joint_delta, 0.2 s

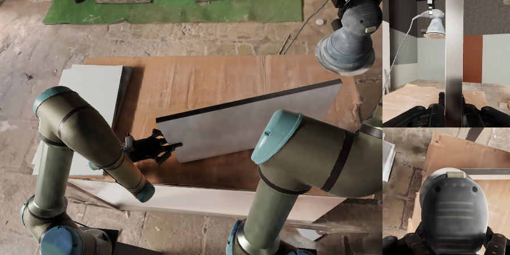R joints 67 -66 33 -57 -90 -36, 604 -460 509, 0 0 -100, -25 97 0, 75. L joints 54 -45 137 -275 -129 180, 373 38 183, 25 -97 2, -97 -25 -1, 20. Camera -9 -195 1073, 43 19 -88, 11 -98 -16

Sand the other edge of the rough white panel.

R503569459473501553460 L500500500500500500480
